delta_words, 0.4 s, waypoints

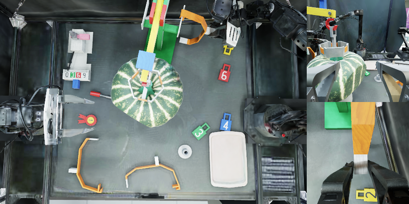R 208 700 317, -53 84 12, 21 0 98, 21. L -174 558 12, 100 -1 1, 1 -2 -100, 63. Camera 853, 0 100 9, 100 0 0

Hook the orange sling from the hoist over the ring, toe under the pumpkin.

R left 1 up 21 away 2 tipaway 1 tipleft 1 close 11 L tipaway 0
